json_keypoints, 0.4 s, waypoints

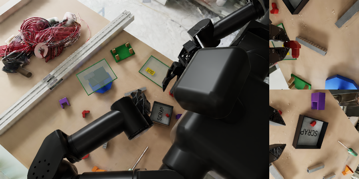R 151 -125 67, -9 68 -72, 83 45 32, 42. L 246 -2 130, 27 -48 -83, 93 -11 36, 12. Camera 137 185 964, 17 -22 -96, -79 -62 0
{"right": {"points": [161.2, -206.8, 154.3, 124.8, -138.4, 57.6, 176.3, -110.8, 77.4]}, "left": {"points": [213.8, 55.7, 230.4, 261.0, -3.8, 136.2, 231.0, -0.4, 124.5]}}

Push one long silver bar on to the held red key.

{"right": {"points": [84.5, -246.3, 160.4, 43.4, -190.2, 57.9, 101.1, -169.5, 64.6]}, "left": {"points": [205.3, 37.3, 232.8, 237.1, -30.2, 138.2, 220.6, -22.9, 129.6]}}
